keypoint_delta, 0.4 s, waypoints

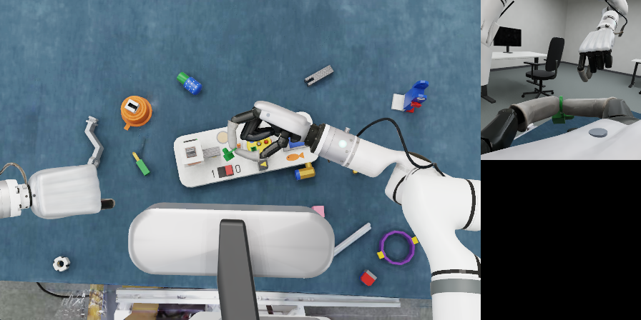R -12 859 150, -79 -13 -60, -59 -9 80, 1, tips 1 99 114, -16 104 146, -14 79 81, -30 80 71, -46 83 61. L -273 898 56, 5 97 -24, 98 0 20, 25, tips 0 91 123, 20 116 146, 18 80 82, 34 81 71, 54 79 71. Camera 1120, 0 99 15, 100 0 0

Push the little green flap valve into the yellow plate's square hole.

R501500497494479513500482507t500500500l500500500 L515494481507504543497509548t500500500i500500500
